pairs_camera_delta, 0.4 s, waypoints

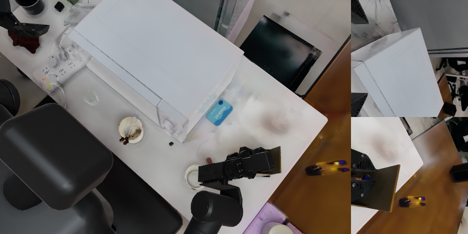R 281 130 1003, 70 -10 71, 25 96 -11, 16. L -347 -290 881, 76 -9 65, 33 91 -26, 108. Camera 1124, 0 -26 -97

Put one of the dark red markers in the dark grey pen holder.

R: position x=-2 y=+6 z=+19 rotation rx=-0.2 ry=+0.0 rz=+0.0 grip=+12
